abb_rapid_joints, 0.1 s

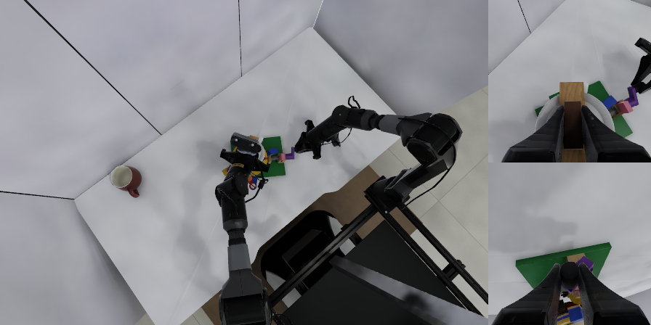R joints 6 104 -47 53 39 88, 301 -172 69, 12 52 -84, -82 53 21, 17. L joints -32 104 -79 -34 32 51, 388 -4 210, 38 -59 -71, -84 -54 0, 16. Camera 240 140 1022, 15 -12 -98, -63 -78 0
T_ROB_R: MoveAbsJ [6.3,104.0,-46.7,52.7,39.2,88.0], vmax, fine, tool0;
T_ROB_R: g_MoveTo 16.8;
T_ROB_L: MoveAbsJ [-31.9,104.4,-79.2,-34.4,31.7,50.7], vmax, fine, tool0;
T_ROB_L: g_MoveTo 15.7;

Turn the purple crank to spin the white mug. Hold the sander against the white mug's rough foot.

T_ROB_R: MoveAbsJ [5.1,106.5,-47.4,52.6,37.5,86.5], vmax, fine, tool0;
T_ROB_R: g_MoveTo 1.6;
T_ROB_L: MoveAbsJ [-31.9,104.5,-79.2,-34.2,31.9,50.3], vmax, fine, tool0;
T_ROB_L: g_MoveTo 0.0;
